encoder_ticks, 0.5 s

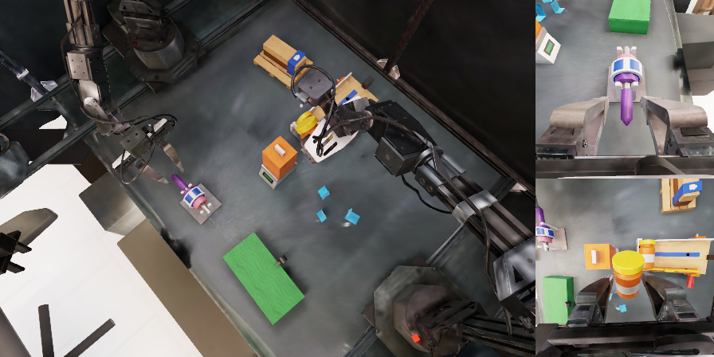R joints -15 1 18 14 48 -23, 75 -42 161, -6 41 -91, 100 2 -6, 47. L joints -51 4 45 82 40 -122, -201 133 83, 6 -77 -63, -100 -6 -1, 36. Camera -187 -190 793, 19 22 -96, 74 -67 -1
1876,2059,2255,2207,2594,1789,47,1467,2096,2559,2978,2501,664,36

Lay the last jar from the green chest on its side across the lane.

1749,2503,1550,2066,3165,1785,3,1467,2096,2559,2978,2501,664,36
